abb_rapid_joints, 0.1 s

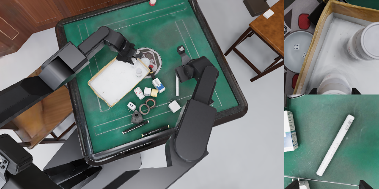R joints -82 19 95 -30 -80 50 59, 639 -174 183, 13 24 -96, 89 -46 0, 51. L joints 55 -6 -21 37 6 -73 -51, 587 81 84, 14 -41 -90, -98 -17 -7, 30. Camera 292 -211 926, 20 16 -97, 60 -80 -1
T_ROB_R: MoveAbsJ [-81.9,18.8,94.6,-29.9,-80.0,49.7,58.6], vmax, fine, tool0;
T_ROB_R: g_MoveTo 50.6;
T_ROB_L: MoveAbsJ [55.1,-5.5,-20.6,37.4,5.7,-72.5,-51.1], vmax, fine, tool0;
T_ROB_L: g_MoveTo 29.6;

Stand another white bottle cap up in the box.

T_ROB_R: g_MoveTo 51.5;
T_ROB_L: MoveAbsJ [55.1,-5.5,-20.6,37.4,5.8,-72.5,-51.1], vmax, fine, tool0;
T_ROB_L: g_MoveTo 25.2;
